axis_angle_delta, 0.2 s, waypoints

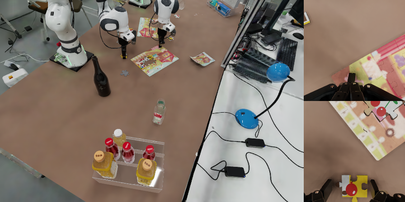R 253 -292 8, -1 1 -100, 49 -87 -1, 74. L 455 -56 14, -1 1 -100, 62 -79 -1, 0. Camera 851 -1140 873, -20 53 -82, 90 44 6

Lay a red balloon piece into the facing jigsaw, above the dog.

right position: 0.0 -0.1 0.0; rotation: 0.17 -0.43 0.89 0.6; gripper: 6.9
left position: -0.1 0.1 -1.3; rotation: -0.14 -0.95 -0.29 0.1; gripper: 0.0
